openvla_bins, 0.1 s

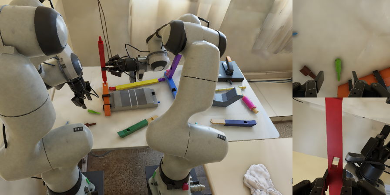R -226 -165 1116, -98 10 -19, 17 88 -44, 26. L -312 29 1097, 17 70 69, 26 -71 66, 58. Camera 922, 7 -67 -74

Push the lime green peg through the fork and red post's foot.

128 128 128 128 128 128 0 128 128 128 128 128 128 168
